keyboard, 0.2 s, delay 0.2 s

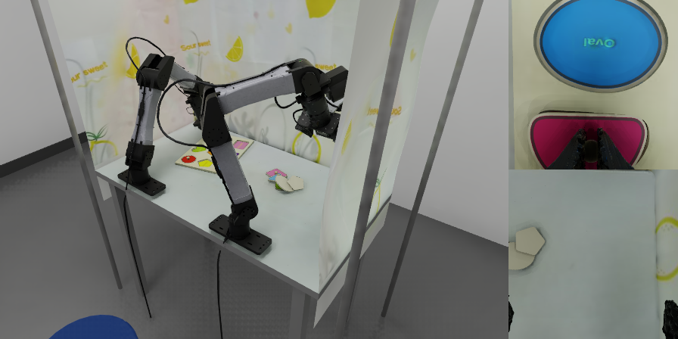R 205 498 937, 32 85 42, 80 0 -60, 94. L -188 757 1453, 34 94 -1, -35 12 -93, 10. Camera 787, 0 54 84, 100 0 0

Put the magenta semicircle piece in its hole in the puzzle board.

R> a3 f6 w6 k1 q1 L> w1 z13
